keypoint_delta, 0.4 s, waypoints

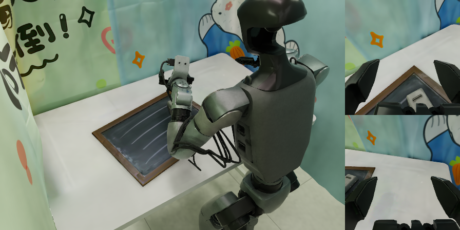R 274 553 931, -71 32 63, 68 5 73, 82. L 8 582 854, -11 25 96, 97 23 6, 82. Camera 738, 0 68 74, 100 0 0

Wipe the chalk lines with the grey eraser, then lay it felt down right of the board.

L531509507493490505489521490
